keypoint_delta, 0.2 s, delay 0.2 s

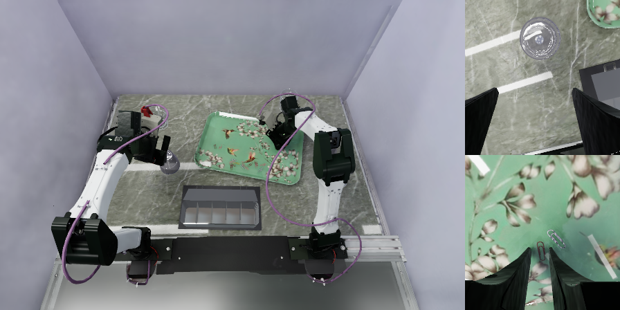R 207 926 609, -34 92 20, 53 1 85, 21. L -273 780 466, 15 83 54, 96 1 -29, 86. Camera 948, 1 86 52, 100 -1 0

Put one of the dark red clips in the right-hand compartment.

R500503500503500504499500496 L500500500504500499495500502
